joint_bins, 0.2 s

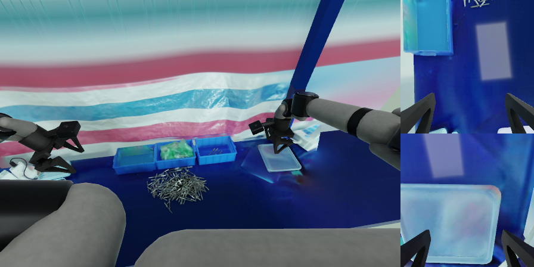R joints -45 28 -51 -62 -25 12 -73, 566 -222 44, -8 2 -100, 99 11 -8, 74. L joints 19 112 6 -98 40 -22 -64, 416 426 150, 5 -46 -88, -99 -11 0, 73. Torso joints 658. Base. Camera 63 62 618, 70 0 -71, -1 -100 0

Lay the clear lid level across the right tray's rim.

126 127 133 137 125 120 128 211 128 128 128 128 128 128 128 209 128 128 128 128
